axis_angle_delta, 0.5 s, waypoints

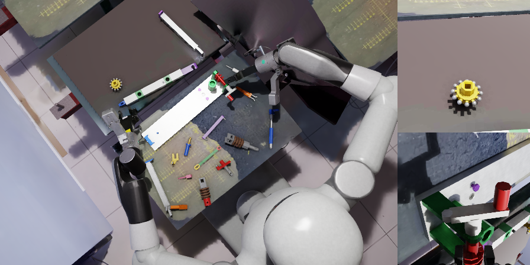R 484 -213 82, 30 65 -70, -1 73 68, 21. L 644 169 46, 74 -28 -62, -27 -96 11, 33. Camera 329 67 1302, 6 -5 -100, -63 -77 0

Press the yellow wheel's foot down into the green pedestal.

right position: 0.0 0.0 0.0; rotation: 0.39 -0.32 -0.86 0.1; gripper: 2.0
left position: 8.4 -2.8 1.3; rotation: 0.79 0.50 -0.35 7.9; gripper: 3.4
